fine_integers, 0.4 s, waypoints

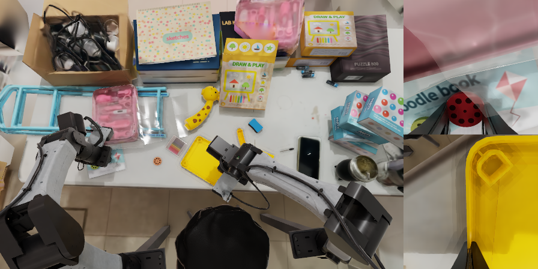R 258 -51 18, -2 -1 -100, 61 79 -2, 2. L 355 396 19, -2 0 -100, -28 -96 1, 29. Camera 202 65 789, 25 -3 -97, -12 -99 0
25788,-5108,1825,-10139,-29575,270,189,35535,39624,1905,31022,-4491,-335,2911

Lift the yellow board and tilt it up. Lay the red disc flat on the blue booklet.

25682,-5311,1806,-10122,-29526,389,0,35686,40040,2126,31078,-4611,-246,1802
